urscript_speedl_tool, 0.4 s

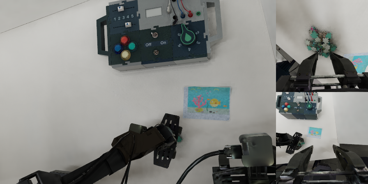R 57 612 -81, -6 86 50, 99 1 11, 68. L -133 837 -94, 7 99 -13, 24 11 96, 41. Camera 859, -29 95 7, 96 29 0

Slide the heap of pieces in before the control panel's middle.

speedl(in_tool([0.000, 0.000, 0.000, 0.00, 0.00, 0.00]), a=5) # right
rq_move(0) # right
speedl(in_tool([0.002, 0.000, 0.001, 0.00, 0.00, 0.00]), a=5) # left
rq_move(127) # left
